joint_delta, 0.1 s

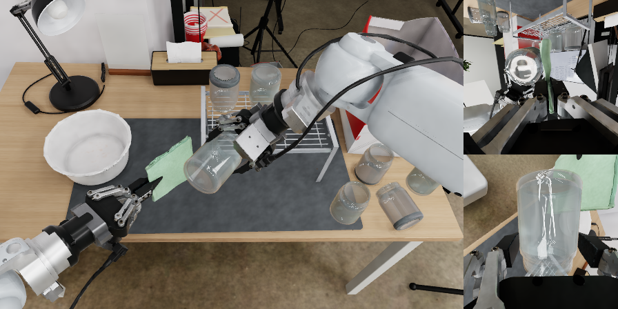R joints 66 59 -94 78 55 28 -60, 541 -2 304, 3 63 -78, 55 64 54, 74. L joints 76 10 -39 -131 85 3 0, 482 107 327, 71 -69 -15, 69 72 -3, 6. Camera 153 14 857, 58 -6 -81, -5 -100 4

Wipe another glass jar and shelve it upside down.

R477432522556468508592460 L512492484499313485488494
